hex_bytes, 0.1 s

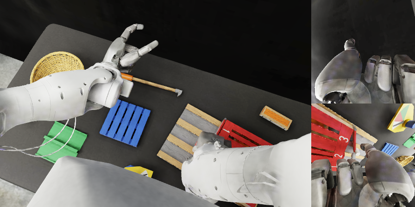R 121 760 133, -12 98 -12, -67 -17 -72, 30, tips -44 -78 195, -43 -117 194, -21 -78 98, -2 -81 93, 17 -87 81. L -20 659 459, 92 9 37, -37 45 81, 95, tips -59 48 198, -62 159 193, -19 78 100, 0 81 94, 19 84 83. Camera 842, 0 93 36, 100 0 0

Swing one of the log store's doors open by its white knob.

7D581F80C80081B77AAD9800800800800800800800800800800800800800800800800800800800800800000800800800800800800800800800800800800800800800
